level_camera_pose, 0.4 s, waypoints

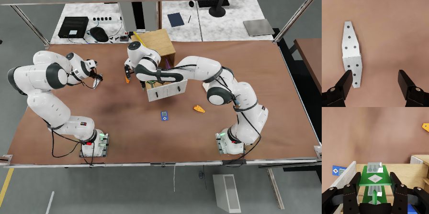R -148 933 613, 0 100 0, -28 0 96, 57. L -566 1100 772, 13 98 17, 93 -6 -37, 78. Camera 1192, -2 91 41, 100 2 0
R463733403500600500472500596057 L359775443513598517593494463078

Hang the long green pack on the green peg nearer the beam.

R464733403500600499472501596017 L347781449504599512596500471078
